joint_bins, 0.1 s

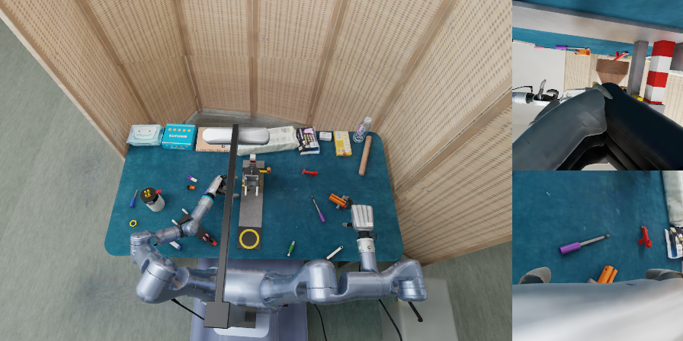R joints 3 -65 2 -94 -88 87 -7, 325 -404 194, 45 40 -80, 87 0 49, 96, tips -13 75 142, -19 157 146, -29 85 92, -45 83 82, -60 78 70. L joints -31 -108 -32 -72 67 37 -19, 457 73 98, 12 -98 -17, 98 14 -11, 84, tips 0 76 134, 12 147 146, 19 65 66, 34 65 59, 50 71 53. Camera -83 -48 1322, 46 2 -89, 5 -100 0

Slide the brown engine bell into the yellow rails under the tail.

128 128 128 128 128 128 128 255 128 128 128 128 128 128 128 128 128 128 128 128 128 128 128 131 126 129 132 140 127 104 255 128 127 128 128 129 128 128 128 128 128 128 128 128 128 128
